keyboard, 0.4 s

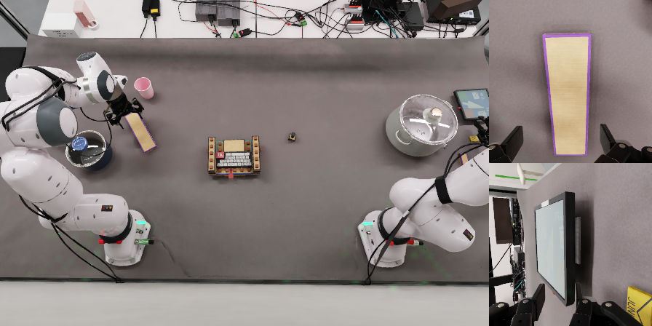R 1050 1155 614, -6 50 87, 2 87 -50, 39. L -514 1134 604, 13 96 -23, 85 1 53, 89. Camera 1214, -1 94 34, 100 1 0

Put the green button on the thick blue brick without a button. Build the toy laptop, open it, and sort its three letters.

R> x1 L> a1 f1 x1
